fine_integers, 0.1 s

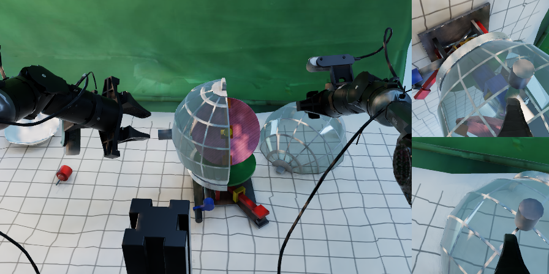R 570 -227 147, 73 20 -65, 25 -97 -1, 41. L 421 124 193, 48 -60 -65, 85 12 52, 35. Camera -228 -36 718, 76 5 -64, 6 -100 0
56985,-22749,14662,-27331,-3324,-12541,4130,42141,12426,19286,16621,15525,-789,3507

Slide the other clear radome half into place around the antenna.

59159,-22314,13205,-27366,-3283,-12713,4158,42135,12401,19298,16621,15523,-787,3564
